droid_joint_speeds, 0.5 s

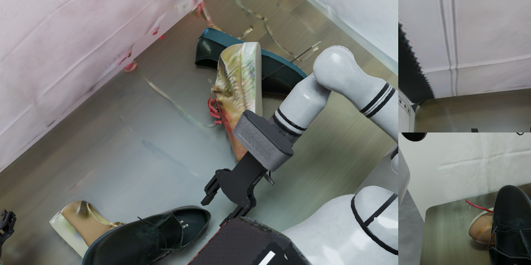R joints -9 105 -91 -105 -97 -93 109, 162 -87 172, -1 80 -60, 96 -15 -22, 48. L joints -20 -121 81 109 164 87 -186, 435 217 183, 58 -10 -81, -15 -99 1, 66. Camera 110 19 1024, 20 -21 -96, -73 -68 0

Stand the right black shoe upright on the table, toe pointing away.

[0.02, 0.05, -0.06, 0.06, -0.07, 0.04, -0.02, 0.28, 0.00, 0.00, 0.00, 0.00, 0.00, 0.00, 0.00, 0.00]
